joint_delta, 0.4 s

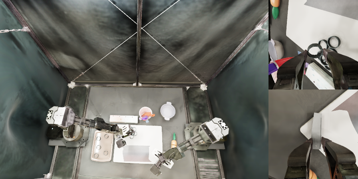R joints 28 8 32 2 48 -25, -163 -174 33, -3 2 -100, 62 79 0, 17. L joints -1 3 43 -9 -1 82, 0 32 76, -3 -71 -71, -29 68 -67, 30. Camera -219 15 1234, 45 1 -89, 2 -100 0

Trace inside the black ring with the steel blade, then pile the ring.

R478524510490482498483 L497513398585708376484
